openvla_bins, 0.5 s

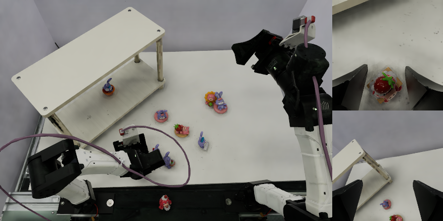R 232 -170 676, -26 -76 59, 87 8 48, 83. L -143 141 978, -29 -50 81, 95 -27 17, 63. Camera 952, 0 -51 -86

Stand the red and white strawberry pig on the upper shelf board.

128 128 128 128 128 128 255 128 129 128 128 128 128 181
